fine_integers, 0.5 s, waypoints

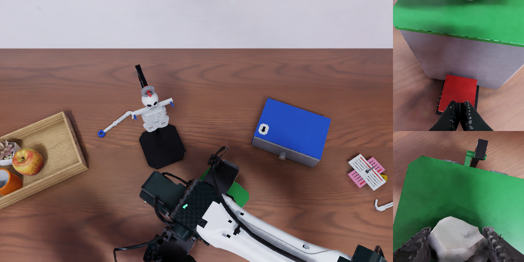R 252 -35 114, 43 -24 -87, -48 -88 1, 42. L 170 28 70, 68 -43 -59, -54 -84 -1, 0. Camera 74 -4 803, 44 1 -90, 0 -100 -1
25158,-3486,11406,28253,-7189,7463,4201,16993,2849,7009,24964,-7291,12676,0

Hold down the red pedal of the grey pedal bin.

25357,-3379,15922,28271,-7379,7590,1456,16997,2854,7011,24960,-7297,12665,0
